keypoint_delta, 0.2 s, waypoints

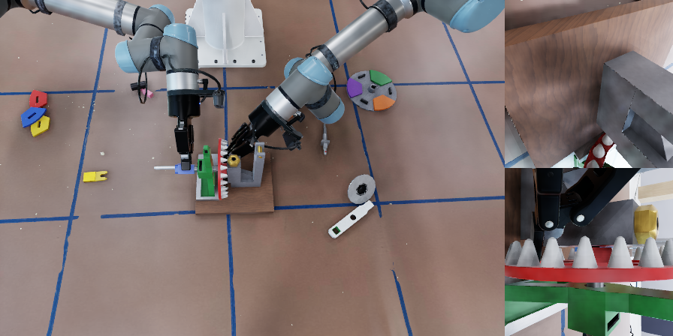R -128 703 341, 5 50 -86, 1 -86 -50, 23. L -35 747 388, -68 57 -45, 4 -59 -81, 27. Camera 804, 4 90 43, 100 -4 0

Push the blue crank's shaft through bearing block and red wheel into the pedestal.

R500500500500481489500519511 L510492507499503503499498495
